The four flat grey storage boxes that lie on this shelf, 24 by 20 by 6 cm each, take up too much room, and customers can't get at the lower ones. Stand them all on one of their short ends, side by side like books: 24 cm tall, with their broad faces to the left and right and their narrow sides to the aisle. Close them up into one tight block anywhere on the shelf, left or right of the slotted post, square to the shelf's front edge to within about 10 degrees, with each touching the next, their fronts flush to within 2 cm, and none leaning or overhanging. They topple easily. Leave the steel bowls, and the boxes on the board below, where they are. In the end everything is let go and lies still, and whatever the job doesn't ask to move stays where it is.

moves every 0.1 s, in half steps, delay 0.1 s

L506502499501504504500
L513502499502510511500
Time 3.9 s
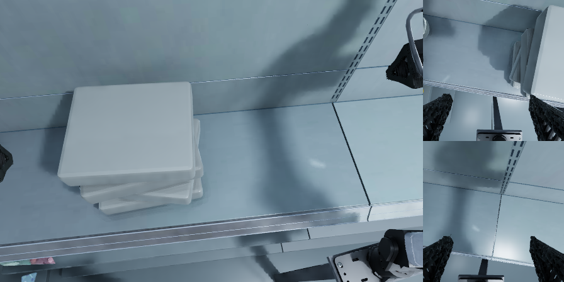C562 R584594333487587547597501524094 L412594288492590543597498523094

L527506498504520521494
L536500494508528530494
L541494492510534539493
L536490494513534544500
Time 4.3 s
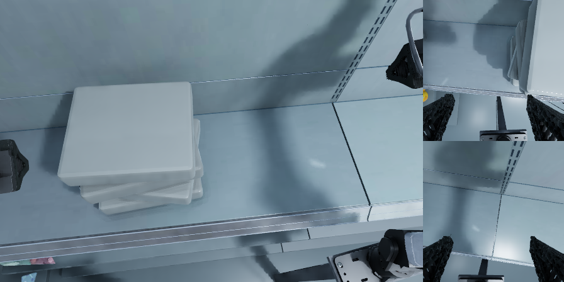C562 R584594333487587547597501524094 L417597288491590543599504512088

L527492498512530539495
L516494499511522535500
L508492500510518531500
L510494500510518529500
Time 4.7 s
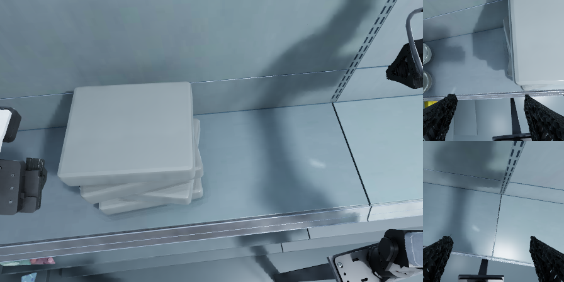C562 R584594333487587547597501524094 L424598287484586548598520496082

L519496498511524533494
L528498496512530539494
L531498497513534542492
L529496498515532544495
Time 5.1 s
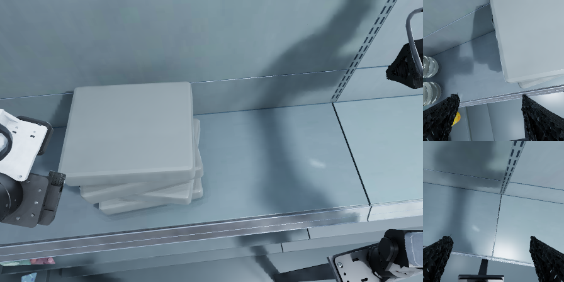C562 R584594333487587547597501524094 L431600286480582554591536479075

L525496499517530545494
L527496500519532545500
L524496501519530545495
L526496502519530545500
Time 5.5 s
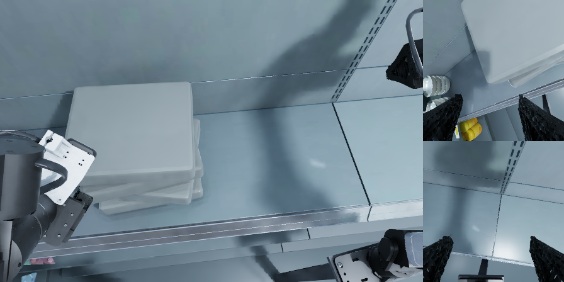C562 R584594333487587547597501524094 L438603285477576561578552465069

L527496506519530545500
L527498506521528544500
L521494507521522537500
L515490507520516531500
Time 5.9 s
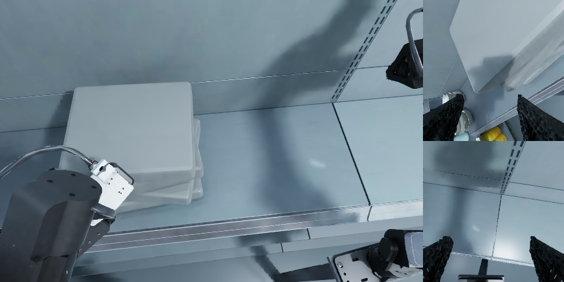C562 R584594333487587547597501524094 L446606285476568569557567454066

L510486510519512527500
L512490509517512524500
L525496509518518531500
L531498509517522532500
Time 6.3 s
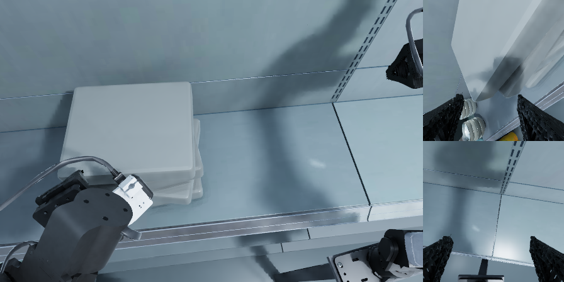C562 R584594333487587547597501524094 L451608285475562575543576451066

L523496507516516528500
L518490510517512524500
L516488510518510522500
L518492510516510522500
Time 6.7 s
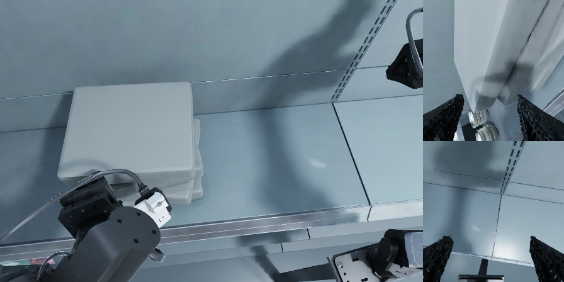C562 R584594333487587547597501524094 L457610286477555580527583451066

L514494509512508519500
L508492510511504515500
L508492510509504514500
L510494508509504514500
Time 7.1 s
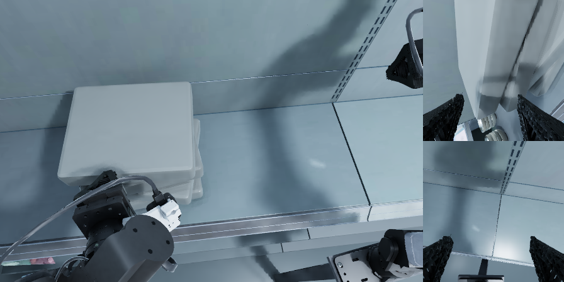C562 R584594333487587547597501524094 L460611286478550584517586452066

L512496509509504514500
L510496508509504514500
L505494507508502510500
L499492506508500508500
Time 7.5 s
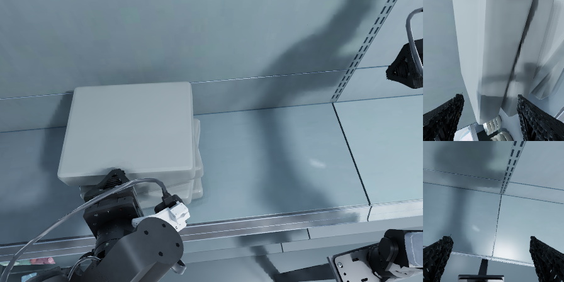C562 R584594333487587547597501524094 L463612287479548585510588453066

L497490503507498506500
L495492503505498505500
L495492503505498503500
L496492501505498503500
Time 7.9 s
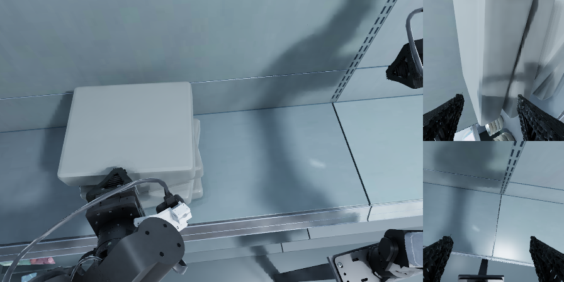C562 R584594333487587547597501524094 L463611288479547585509588454066

L496492501505498503500
L496492501505498503500
L496492501505498503500
L493492523507498504500
L490492545511498505500
L488494563513498505500
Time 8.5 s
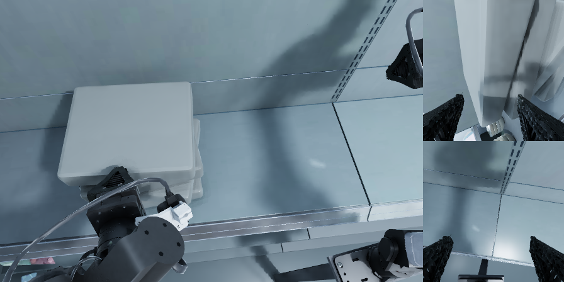C562 R584594333487587547597501524094 L463611289478546586509589455066

L493492570514500503500
L505512562514504501500
L509534553515506499500
L509546545510506500500
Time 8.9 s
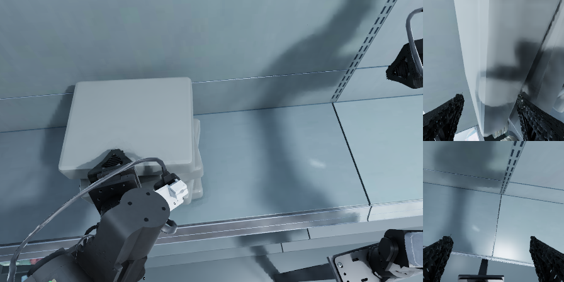C562 R584594333487587547597501524094 L460614297474542587507590458066

L507538544506506499500
L503534535499506504500
L502532527497506505500
L502534527494508507500
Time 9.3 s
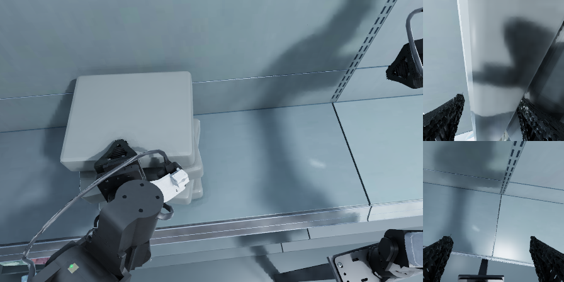C562 R584594333487587547597501524094 L460616304474535590509594466065

L499538533492508507500
L496536536490506506500
L499538534489506506500
L500528529489508506500
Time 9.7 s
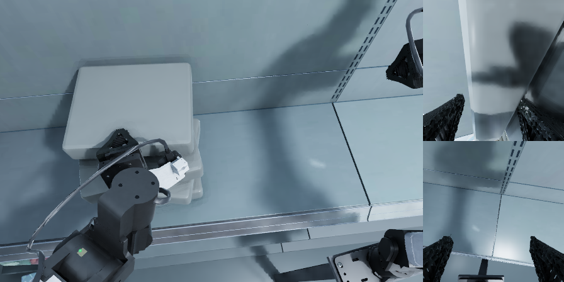C562 R584594333487587547597501524094 L460616310474532591509595469065

L502518527489508504500
L502518517489508504460
L502520509489506504460
L502512509494504501466
